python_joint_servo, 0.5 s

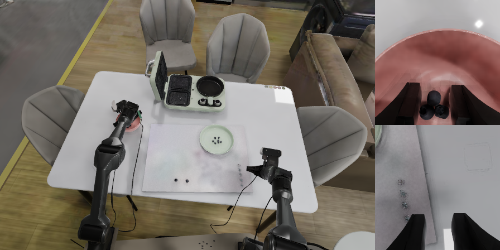R joints -14 74 -46 7 37 -11, 303 -340 145, 47 -5 -88, -11 -99 0, 23. L joints -5 147 -130 19 66 -52, 557 333 25, 23 31 -92, 70 -71 -7, 26. Camera -99 -29 1029, 56 3 -83, 9 -100 3
right.servo_j([-0.246, 1.290, -0.794, 0.115, 0.644, -0.184])
right.gripper.move(0.023)
left.servo_j([-0.086, 2.564, -2.277, 0.324, 1.147, -0.913])
left.gripper.move(0.026)

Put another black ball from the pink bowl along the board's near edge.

right.gripper.move(0.022)
left.servo_j([-0.084, 2.569, -2.266, 0.319, 1.135, -0.914])
left.gripper.move(0.014)
